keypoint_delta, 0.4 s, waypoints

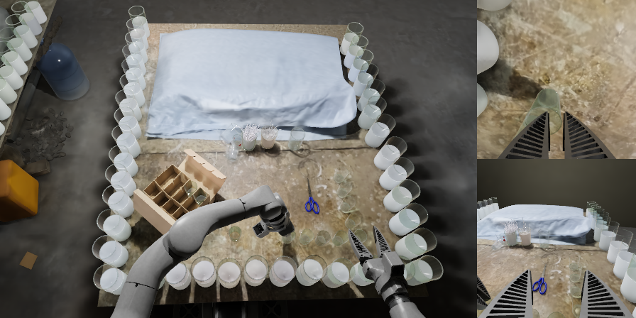R 435 1094 322, -10 40 91, 99 -1 12, 77. L 207 1291 387, 29 95 8, -42 5 91, 20. Camera 1361, 1 88 48, 100 -1 0

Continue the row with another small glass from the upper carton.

R500500500496500500504500501 L500487499497501504501500496
